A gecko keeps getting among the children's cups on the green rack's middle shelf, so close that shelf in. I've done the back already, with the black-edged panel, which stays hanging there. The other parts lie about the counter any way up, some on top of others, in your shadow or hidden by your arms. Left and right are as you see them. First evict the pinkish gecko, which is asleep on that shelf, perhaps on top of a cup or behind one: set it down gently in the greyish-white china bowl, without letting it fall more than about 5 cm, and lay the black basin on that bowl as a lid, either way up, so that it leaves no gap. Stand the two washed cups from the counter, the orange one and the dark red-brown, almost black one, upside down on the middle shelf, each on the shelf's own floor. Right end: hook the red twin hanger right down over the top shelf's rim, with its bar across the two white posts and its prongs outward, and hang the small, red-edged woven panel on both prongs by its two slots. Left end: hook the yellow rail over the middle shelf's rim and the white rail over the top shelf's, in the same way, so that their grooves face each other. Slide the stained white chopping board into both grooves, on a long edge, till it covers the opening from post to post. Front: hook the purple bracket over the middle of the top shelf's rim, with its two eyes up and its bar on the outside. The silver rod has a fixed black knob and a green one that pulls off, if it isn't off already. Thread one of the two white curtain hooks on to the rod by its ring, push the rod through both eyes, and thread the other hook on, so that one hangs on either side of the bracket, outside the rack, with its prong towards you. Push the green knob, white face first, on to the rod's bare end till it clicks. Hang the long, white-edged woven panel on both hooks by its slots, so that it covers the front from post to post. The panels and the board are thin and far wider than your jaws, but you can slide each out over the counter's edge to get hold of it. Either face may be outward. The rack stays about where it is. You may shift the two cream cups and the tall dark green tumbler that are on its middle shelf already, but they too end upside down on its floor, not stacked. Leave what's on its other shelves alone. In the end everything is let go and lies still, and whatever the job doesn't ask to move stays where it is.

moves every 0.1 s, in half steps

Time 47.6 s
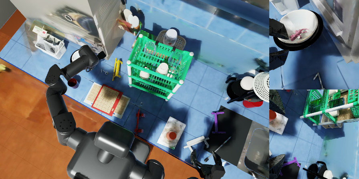C575 R597769241508559581600500491095e540780161 L403834392465588530555546430028e389746322

hold
hold
hold
L495514507500502500488
L488528516499502503488
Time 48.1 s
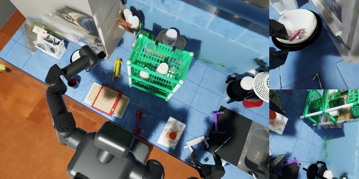C575 R597769241508559581600500491095e540780161 L403835393465588531554546430023e390746322

L484530513497500504491
L488526511
L489520509
L489516506e506488506
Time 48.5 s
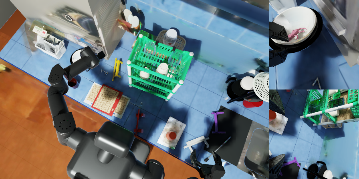C575 R597769241508559581600500491095e540780161 L400840395464588530554546429017e392746323

L494514506e506486506
L489514506
L500500500
L500500500500500500500
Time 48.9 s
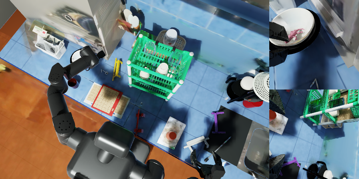C575 R597769241508559581600500491095e540780161 L401839396465588531554546430017e392744323

L501500497
L502498495
L503498496
hold
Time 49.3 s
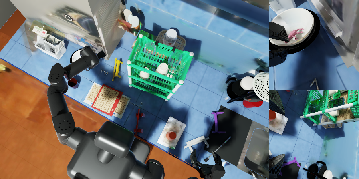C575 R597769241508559581600500491095e540780161 L401839396465588531554546430017e392744323

hold
L498502496495502491500
L495502496489504481500
L488496502490504478500
L489494501491504480500
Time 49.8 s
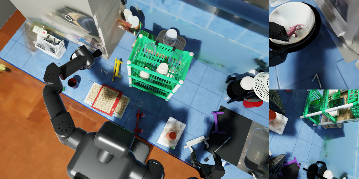C575 R597769241508559581600500491095e540780161 L400840395478594524558533425017e386741322

L491496500490504478500
L492496502490504478500
L488496502492502482500
L489500501493502483500
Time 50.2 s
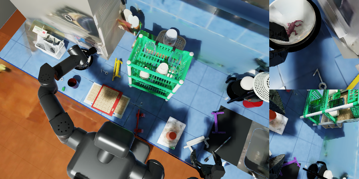C575 R597769241508559581600500491095e540780161 L400840394494598518560518422017e381738320

L492504502495502491500
L493506504
L502506504
L502508504
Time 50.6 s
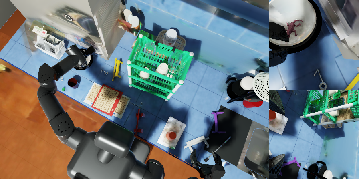C575 R597769241508559581600500491095e540780161 L399841395496599516560516421017e381737320

L498510501
L498510501
L498506501
L497506499
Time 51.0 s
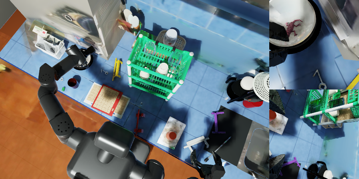C575 R597769241508559581600500491095e540780161 L399842395496599516560515421017e381738320

L499506498
L499506498
L499506498
L499506498
L499506498
L499506498
L499506498
L499506498
L499506498
L499506498
L499506498
L503502496500500500483
L506498494500500500483
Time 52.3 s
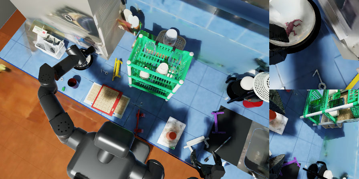C575 R597769241508559581600500491095e540780161 L399841395496598517560516422011e381738320

L503498494500500500489
L502500495498500501491
L501502497498500501491
L501502497500500500491
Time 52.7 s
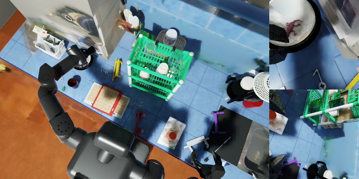C575 R597769241508559581600500491095e540780161 L399841395496598517560516422010e381738320

L501496497
L501492497501500502491
L500490500506500506491
L501488502511500508491
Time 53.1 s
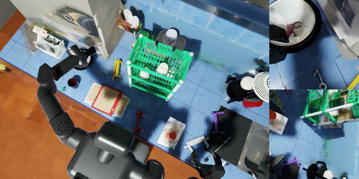C575 R597769241508559581600500491095e540780161 L399840395493598519560519422009e380737319

L502490499512502509492
L503492496512502509493
L505492497511500508494
L504490498511500508494
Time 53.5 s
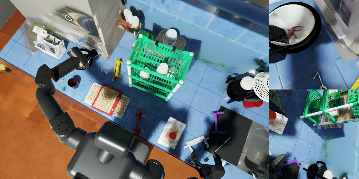C575 R597769241508559581600500491095e540780161 L399838394487595527558530424007e378737318

L501488502514500508494
L501488502514500508494
L502492504507500505494
L502496504
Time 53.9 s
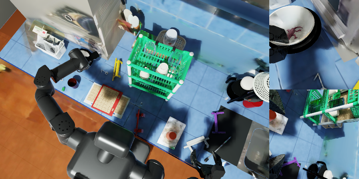C575 R597769241508559581600500491095e540780161 L399837394482592534556538426006e377738317

L501496506
L498496505
L498494505
L498494505
L498496505
L500496504
L500498504
hold
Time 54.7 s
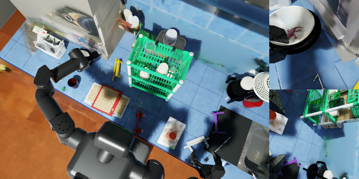C575 R597769241508559581600500491095e540780161 L399836394482592535556539427006e377738317

hold
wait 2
L502480499502498504495
L502460499505496504494
L501450497505494504494
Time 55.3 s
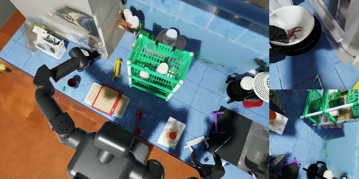C575 R597769241508559581600500491095e540780161 L399832394479591536557541429006e376737317

L492450493505492504495
L472464479504486503495
L458474470502482499495
L444488460498480501495
